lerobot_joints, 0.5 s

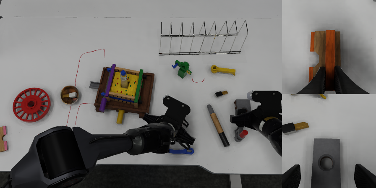R joints -15 87 -22 -41 -9 30, 300 -341 60, 60 0 -80, 1 -100 1, 69. L joints -66 124 -76 42 27 -71, 265 -99 27, 44 -24 -87, -49 -87 0, 11. Camera -7 -10 853, 42 1 -91, 2 -100 -1
{"right_j1.pos": -15.5, "right_j2.pos": 86.8, "right_j3.pos": -21.7, "right_j4.pos": -41.0, "right_j5.pos": -9.0, "right_j6.pos": 29.9, "right_grip.pos": 69, "left_j1.pos": -66.2, "left_j2.pos": 124.2, "left_j3.pos": -76.2, "left_j4.pos": 42.2, "left_j5.pos": 27.2, "left_j6.pos": -71.2, "left_grip.pos": 11}

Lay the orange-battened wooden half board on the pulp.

{"right_j1.pos": -15.5, "right_j2.pos": 86.8, "right_j3.pos": -21.7, "right_j4.pos": -41.0, "right_j5.pos": -9.0, "right_j6.pos": 29.9, "right_grip.pos": 70, "left_j1.pos": -63.9, "left_j2.pos": 117.7, "left_j3.pos": -76.0, "left_j4.pos": 36.2, "left_j5.pos": 29.4, "left_j6.pos": -64.9, "left_grip.pos": 0}
